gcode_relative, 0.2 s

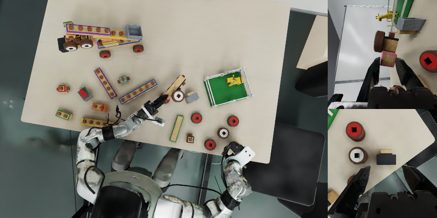R 220 -385 57, 41 -25 -88, -51 -86 0, 72. L 373 -35 115, 78 -62 -8, -6 5 -100, 33. Camera 268 -50 935, 7 1 -100, 25 -97 0

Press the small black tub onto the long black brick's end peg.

T1 G91 G1 X-0.4 Y0.0 Z-0.9 A-0.1 B0.3 C0.1 S71.9
T2 G91 G1 X0.0 Y0.0 Z0.0 A0.0 B0.0 C0.0 S0.0
